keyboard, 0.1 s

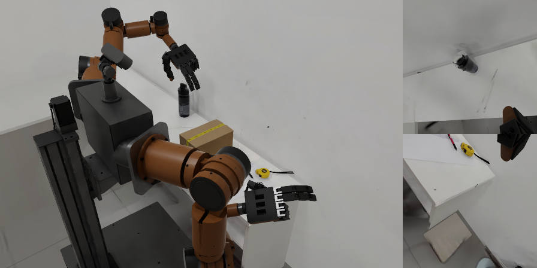R 332 1000 982, 49 63 60, -78 2 62, 150, tips -94 -46 167, -184 -207 115, -161 -231 111, -37 -90 43, -19 -109 35. L -119 816 1748, -11 97 21, 93 17 -33, 151, tips -93 48 166, -183 207 115, -159 231 112, -37 90 42, -19 109 35. Camera 1190, 0 56 83, 100 0 0

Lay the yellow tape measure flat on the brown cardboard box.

R> a3 f2 w40 k2 q6 l1 L> x1
